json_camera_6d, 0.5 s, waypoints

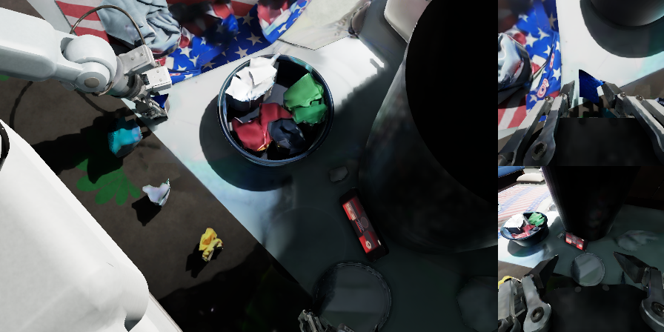R 182 256 1101, 43 -49 76, 85 50 -16, 101. L -198 -138 1389, 29 16 94, 34 90 -26, 48. Camera 1352, 0 -27 -96
{"right": {"position": [0.182, 0.256, 1.101], "rotation": [0.304, -0.712, -0.633, 0.851, 0.502, -0.155], "gripper": 0.101}, "left": {"position": [-0.198, -0.138, 1.389], "rotation": [0.893, -0.397, -0.213, 0.341, 0.904, -0.257], "gripper": 0.048}}

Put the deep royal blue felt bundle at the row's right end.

{"right": {"position": [0.182, 0.256, 1.101], "rotation": [0.304, -0.712, -0.633, 0.851, 0.502, -0.155], "gripper": 0.101}, "left": {"position": [-0.198, -0.137, 1.393], "rotation": [0.894, -0.395, -0.212, 0.339, 0.905, -0.256], "gripper": 0.000}}
